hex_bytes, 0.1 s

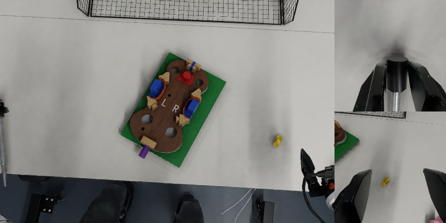R 284 654 77, -12 51 85, 99 0 14, 60. L -399 802 201, -6 95 30, 98 0 19, 22. Camera 823, 0 97 23, 100 0 0

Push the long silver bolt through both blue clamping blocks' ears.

81176D8688727FB7C1C6680E8067AE7FF7EC802DF5
